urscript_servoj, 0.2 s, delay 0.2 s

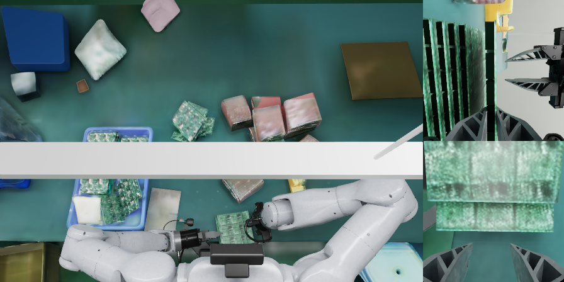R joints 12 -45 -59 -133 53 35 3, 182 -109 84, -4 22 -98, 99 16 0, 30. L joints 54 -32 27 -97 -116 -2 -46, 146 24 69, 15 -97 -18, 3 -17 98, 7. Camera 52 45 1311, 36 1 -93, 1 -100 -1
servoj([0.2062, -0.7842, -1.0358, -2.3189, 0.9241, 0.6187, 0.0489]) # right
rq_move(161) # right
servoj([0.9403, -0.5529, 0.4627, -1.6848, -2.0209, -0.0308, -0.7969]) # left
rq_move(235) # left

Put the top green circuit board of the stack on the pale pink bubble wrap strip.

rq_move(162) # right
servoj([0.9331, -0.5454, 0.4600, -1.6953, -2.0219, -0.0235, -0.7912]) # left
rq_move(255) # left
